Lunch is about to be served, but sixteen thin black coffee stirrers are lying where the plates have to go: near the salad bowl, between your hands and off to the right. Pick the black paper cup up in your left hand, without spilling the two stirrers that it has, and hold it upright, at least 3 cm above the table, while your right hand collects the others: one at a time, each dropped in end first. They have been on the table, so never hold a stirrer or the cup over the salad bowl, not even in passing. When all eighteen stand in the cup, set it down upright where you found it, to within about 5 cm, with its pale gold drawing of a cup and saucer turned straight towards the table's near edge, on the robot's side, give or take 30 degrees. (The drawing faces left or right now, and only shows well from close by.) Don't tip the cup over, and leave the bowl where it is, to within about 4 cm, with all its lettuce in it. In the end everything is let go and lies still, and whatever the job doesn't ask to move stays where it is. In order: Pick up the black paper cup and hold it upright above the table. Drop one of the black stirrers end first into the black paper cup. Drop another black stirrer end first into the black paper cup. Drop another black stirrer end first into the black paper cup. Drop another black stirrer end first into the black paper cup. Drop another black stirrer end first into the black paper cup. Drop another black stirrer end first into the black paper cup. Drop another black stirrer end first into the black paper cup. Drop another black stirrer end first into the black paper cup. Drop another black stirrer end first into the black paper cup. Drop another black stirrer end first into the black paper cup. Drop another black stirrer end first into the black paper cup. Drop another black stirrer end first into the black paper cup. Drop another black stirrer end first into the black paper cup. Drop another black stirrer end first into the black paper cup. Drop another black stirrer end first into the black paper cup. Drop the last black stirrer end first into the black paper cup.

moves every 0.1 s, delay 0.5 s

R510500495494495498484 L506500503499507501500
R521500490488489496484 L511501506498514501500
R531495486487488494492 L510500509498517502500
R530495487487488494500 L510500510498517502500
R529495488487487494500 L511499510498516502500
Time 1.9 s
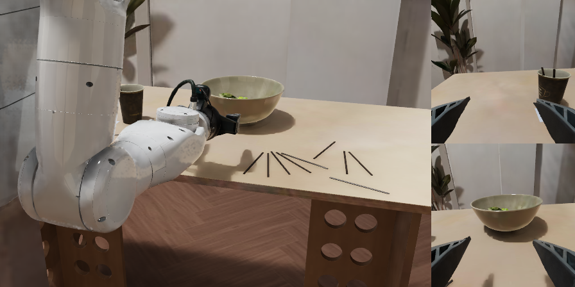C523 R504590521528516595596506471085e463564382 L409587545530512595595504469085e367563410

R530495488487487493500 L511499510498516502500
R531495488487487493500 L511499510498517502500
R530495488487487494500 L511500510498517502500
R532495488486488494500 L512500510498517502500
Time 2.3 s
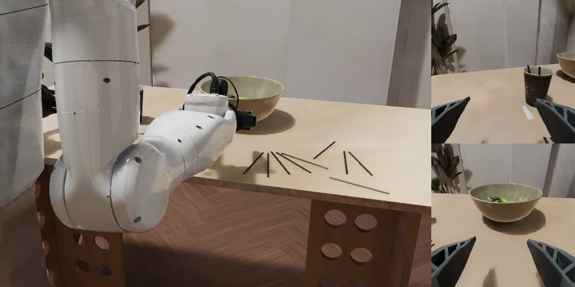C523 R511591517515531594599499485070e474563379 L414588547549515586587503450085e361564416

R532495488486488494500 L512500509498517502500
R532495488487488493500 L512499510498517502500
R531497488486487493500 L512499510498516502500
R530497487486487494500 L512498511498516501500
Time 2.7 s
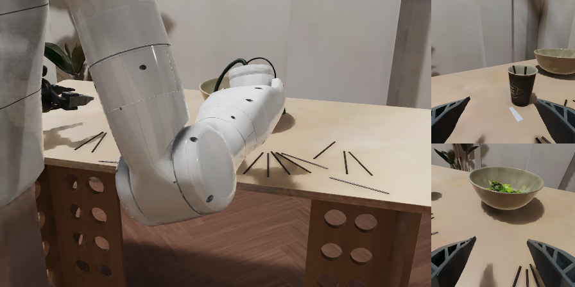C523 R521591511500549587599491505070e494558379 L419588550568520571572503430085e354563428

R533495488486488494500 L512499510498517501500
R533495488486488494500 L507498508499510501500
R533494489487488493500 L502497506
R533493490487488493500
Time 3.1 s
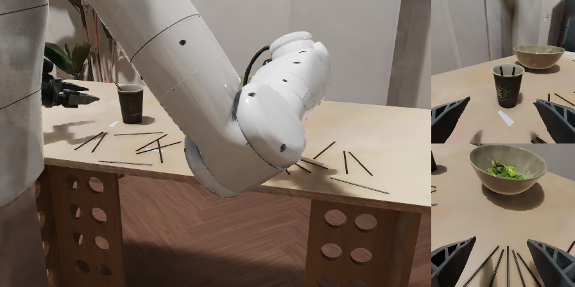C523 R532591505489565575596488526070e512548382 L425589552583524551552501415085e351561443

R532493490487488494500
R522491497493494497500
R519491499495495497500
R517497494492492497500
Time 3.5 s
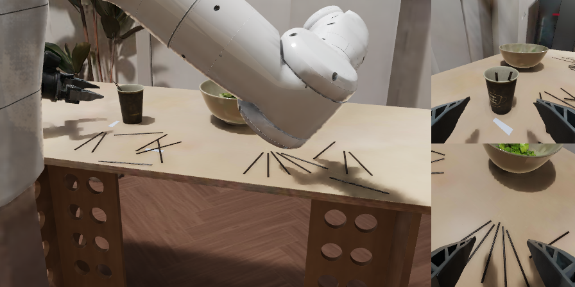C523 R542592499481580556588489546070e526536389 L428588555590526535536500407085e352557456

R518496495492493497500
R510494501497496498500
R507495501497497499500e505488510
R507499497495496499500e505487511
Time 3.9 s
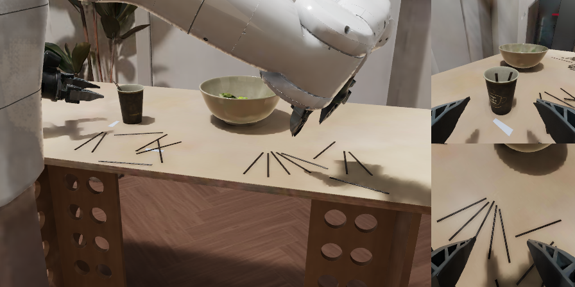C523 R552591495479589540580492559070e532528398 L428588555590526535536500407085e352557456

R511496497496496498500
R510495499497497498500
R506498499497497499500
R505499499497497499500
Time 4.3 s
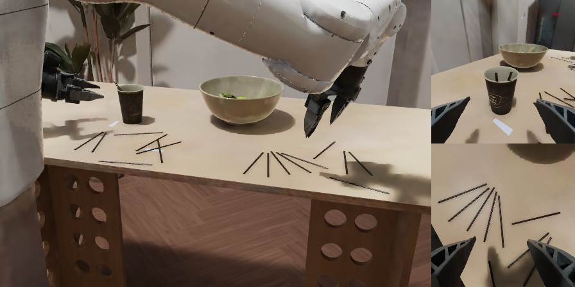C523 R557590492479593530575495567070e533524404 L428588555590526535536500407085e352557456

R506499498497497499500e502490509
R503499499498498500500e503489506
R505497500
R503497501
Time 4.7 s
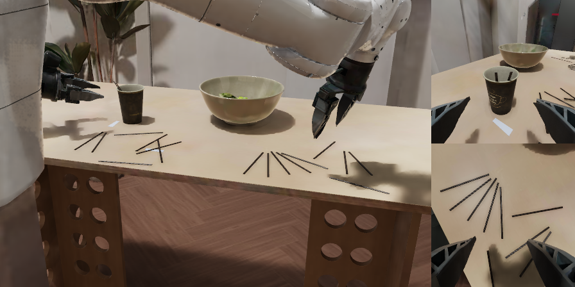C523 R561590490480595523571498570070e534521408 L428588555590526535536500407085e352557456

hold
hold
hold
R491505509500500500460 L504503502
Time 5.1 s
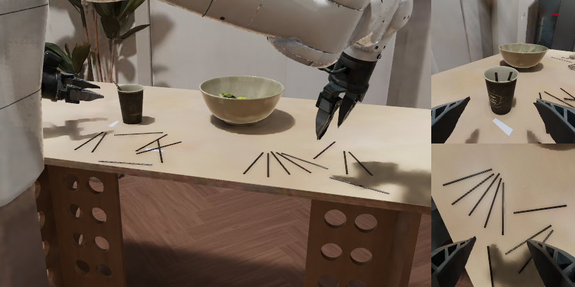C523 R562590490479596519568501573070e534519411 L428588555590526535536500407085e352557456

R482511518500500500460 L507505503
R474515524500499500460 L510505503
R473515524500499500479 L511504504
R483508515500499500491 L507503502
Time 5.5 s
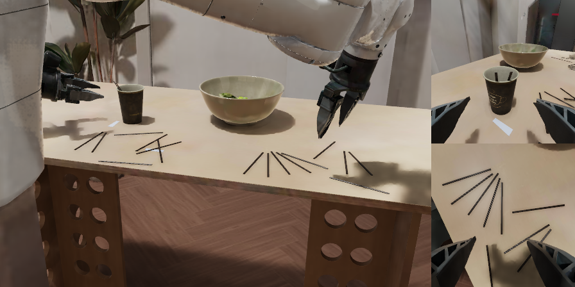C523 R562590490480596519568500573070e534518412 L428588555590526535536500407085e352557457

R486509513e498499508 L506502502
R487511513e498498509 L506503503
R486511513 L507503502
R492506508 L505502501
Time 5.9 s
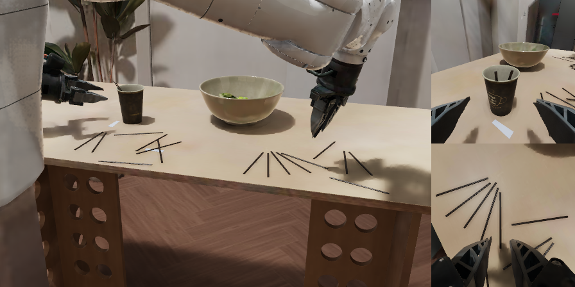C523 R556594496480596519569500572021e533520415 L431590556590526535536500407085e354557458

R495508504 L504502501
R498511502 L504501502
R496512502 L504501502
R496510501 L503501501
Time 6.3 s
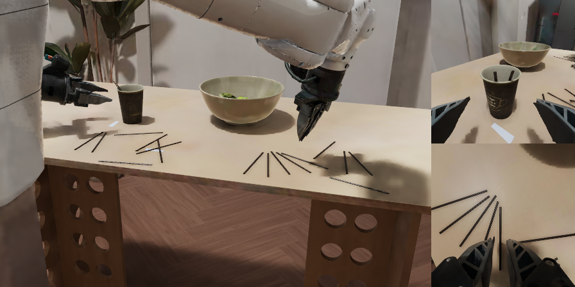C523 R550598502480596519569500573016e531521419 L433591557590526535536500407085e356557459

R497509501 L503502501
R498509501 L503502501
R497509501 L503501501
R497508501e500498502 L503501501
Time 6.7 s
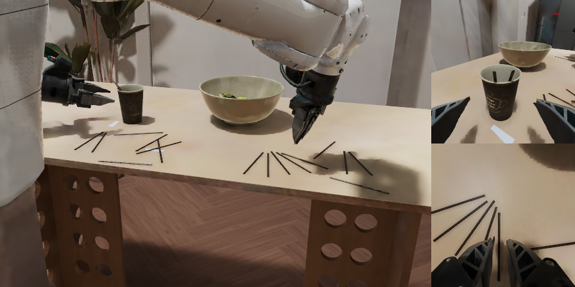C523 R549601503480596519569500573016e530522421 L435592558590526535536500407085e357557460

R498505500e501497501 L502500500
R501501500
hold
hold
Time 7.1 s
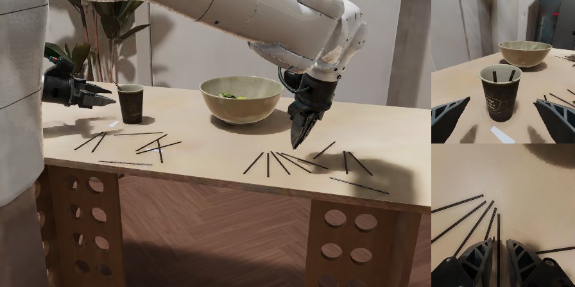C523 R548604504480596519569500573016e529523422 L435592558590526535536500407085e358557461

hold
hold
hold
L510504504
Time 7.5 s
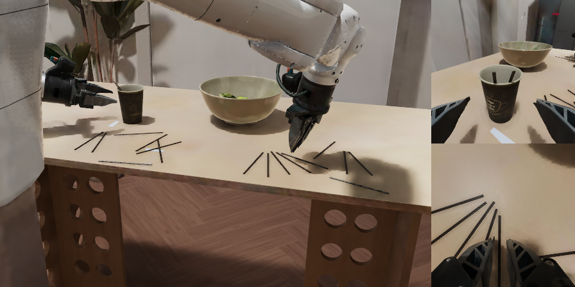C523 R547606504480596519568500573016e529523423 L436592558590526535536500407085e358557461

L520507508
L526507510
L526507511
L523506510
L521504508
L515503507
L511502504
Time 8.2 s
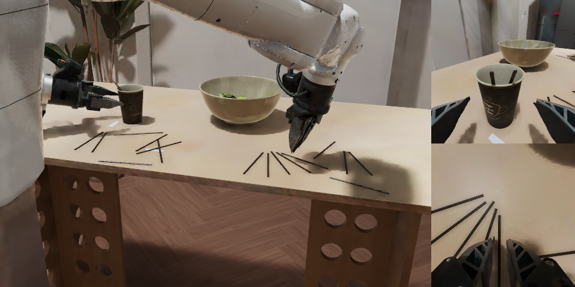C523 R548606504480596519569500573016e529523423 L441595560590526535536500407085e362556463

L505501503500500500471
L502500501500500500471
L500499500500500500482
L500500500500500500493
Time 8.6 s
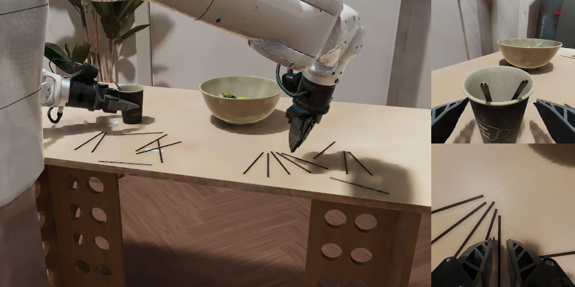C523 R547606504480596519568500573016e529523423 L449597563590526535536500407085e369554468

L500500500500500500493
L500500500500500500493
L500491500
L500482500
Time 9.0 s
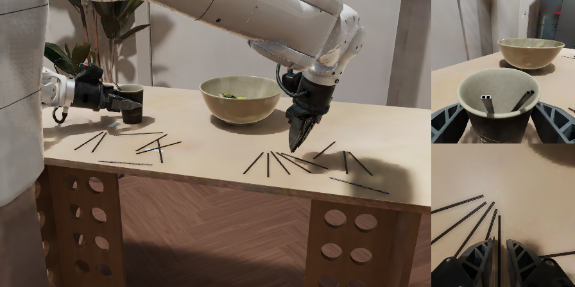C523 R547606504480596519568500573016e529523423 L451598564590526535536500407064e371553470

L499469501
L498461501
L498473501
L498490501
hold
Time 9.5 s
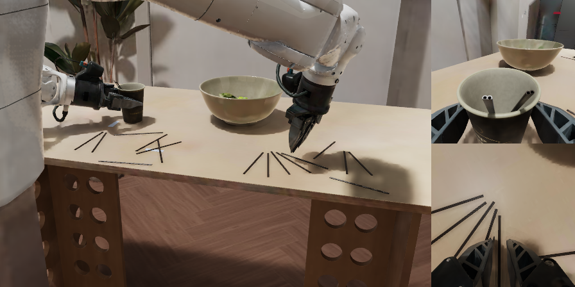C523 R547606504480596519568500573016e529523423 L452596564590526535536499407064e371554469

hold
hold
L510500492500501500490
L521500484
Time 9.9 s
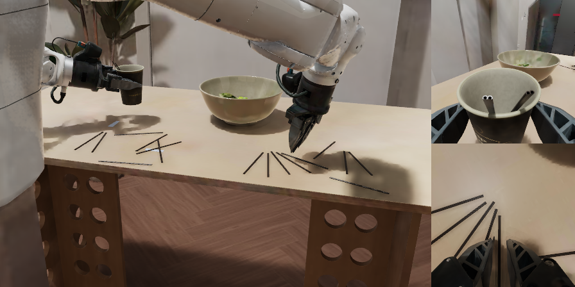C523 R547606504480596519568500573016e529523423 L452585564590526535536500407064e367555467

L529501478500503500490
L529501477500504500490
L528500479500504500490
L529500479500503500490
L529501479500503500490
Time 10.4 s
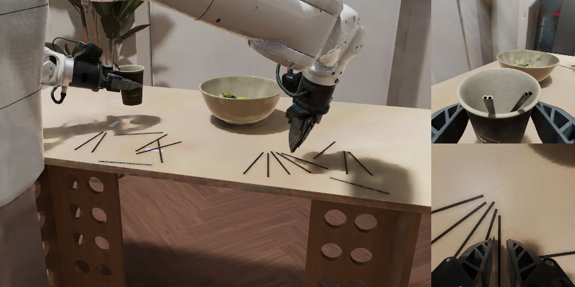C523 R547606504480596519568500573016e529523423 L453584563590526535536500407063e368555467

L529501477500503500490
L528500478500503500490
L528500478500504500490
L528500479500504500490
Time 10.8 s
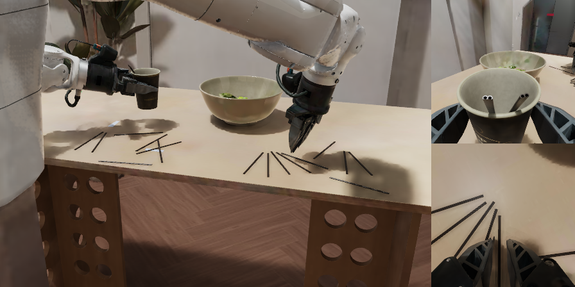C523 R547606504480596519568500573016e529523423 L464584555592526531532500405063e371557463

L528500479500503500490
Re503495499 L529500478500503500490
Re503494499 L529500477500503500490
R504498499 L528500478500503500490
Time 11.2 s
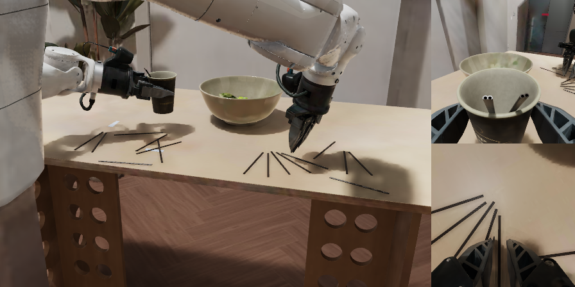C523 R547606504480596519568500573016e529523423 L475585546593526527528500404063e375559460

R501498500 L528500478500503500490
L528500479500503500490
L528501478500504500490
L517501487
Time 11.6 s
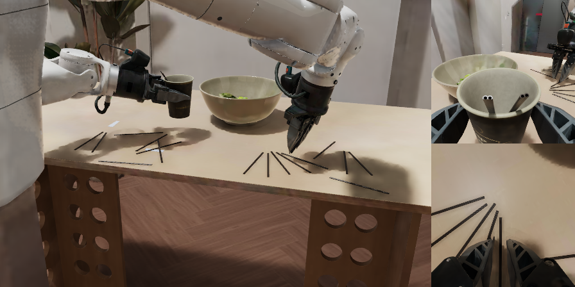C523 R547607504480596518568500573016e529522423 L486585538594526524524500403063e380559459

R500505500 L516499489
R501509500 L517500489500501500490
R499511500 L519500485
R498507500 L510501492
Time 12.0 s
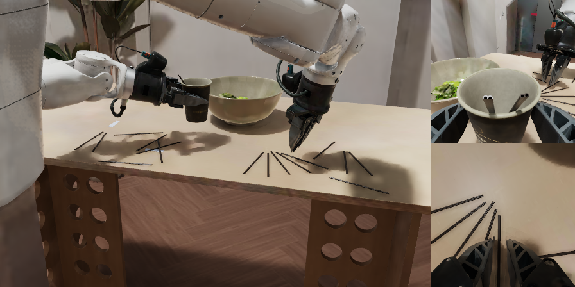C523 R548606504480596519568500573016e530522423 L497585530594526520521500402063e384560457

R497505500 L509500493500502500490
R498504500 L509501493
R498504500 L510499492
R499504500 L508499494
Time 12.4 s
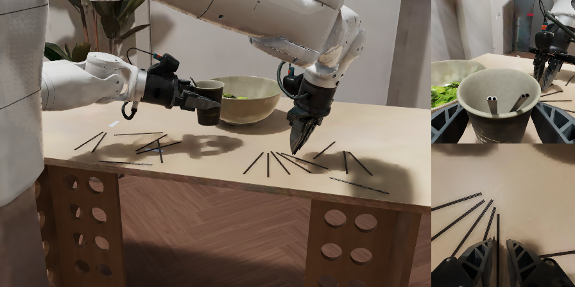C523 R548608504480596519569500573016e529522423 L503585525595526518518500402063e388559456

R498504500 L507500494
R498504500 L507501494500501500490
R498504500 L507501494
R499503500 L506501495
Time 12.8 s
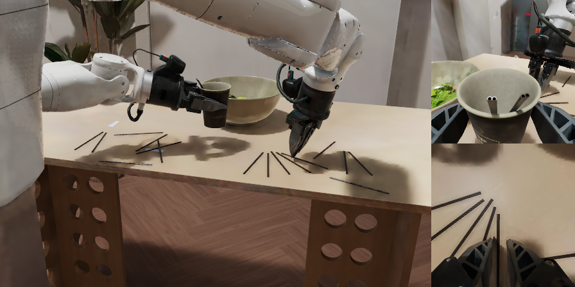C523 R548609504480596519569500573016e529523424 L507585523595526516517500401063e390559456

R499503499 L504500497
R498503499 L502500498
R498503499
R498503499
